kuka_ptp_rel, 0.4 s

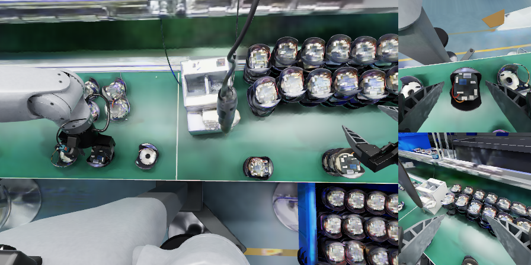R joints -5 42 -4 -99 60 10 63, 243 -505 271, 70 38 -61, 48 -88 -1, 82. L joints -9 -51 44 -116 -4 -33 -63, 178 148 63, -49 6 -87, 12 99 0, 82. Camera 155 -203 749, 13 6 -99, 1 -100 -6

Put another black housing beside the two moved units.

L: PTP_REL {A1 2.43, A2 -0.87, A3 0.10, A4 1.74, A5 2.40, A6 -0.26, A7 1.48}
L: GRIP(41.8)
